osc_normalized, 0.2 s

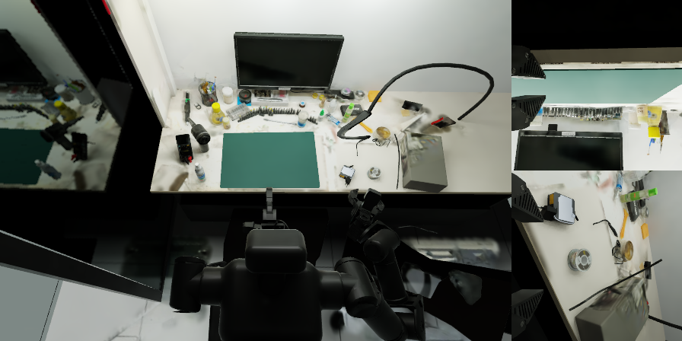R 403 -418 104, 74 -36 -57, -44 -90 0, 83. L 446 -9 34, 96 0 -27, 27 0 96, 21. Camera -98 38 1277, 46 1 -89, 2 -100 0

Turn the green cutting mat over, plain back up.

[0.000, 0.000, 0.000, 0.000, 0.000, 0.000, -0.55, -0.148, 0.032, 0.012, 0.004, -0.004, 0.006, 0.16]
